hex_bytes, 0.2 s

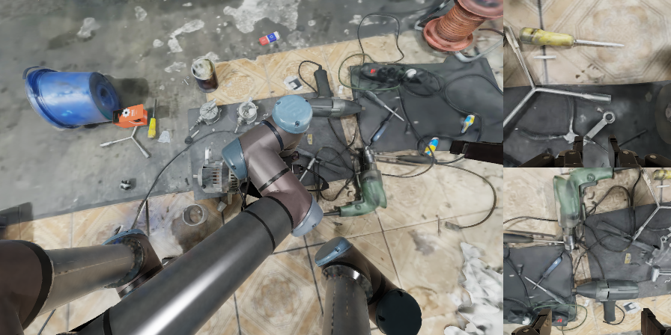R 414 312 112, -1 88 48, -100 -2 2, 88. L 75 609 151, 0 100 -8, -100 0 -6, 27. Camera 739, -1 97 23, 100 1 0

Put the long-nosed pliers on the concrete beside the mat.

8008008008008008000008487989078027C77F9AE3
